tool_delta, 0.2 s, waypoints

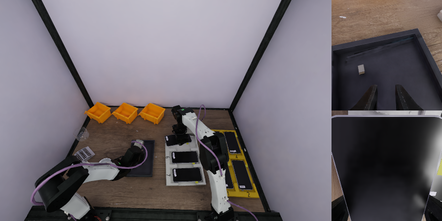R 94 773 486, -4 100 3, 22 4 -97, 76. L -144 809 419, 20 61 76, 97 -1 -25, 18. Camera 859, 1 73 69, 100 -1 0

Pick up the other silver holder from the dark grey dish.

R537491525499504521459 L526477520517508484501
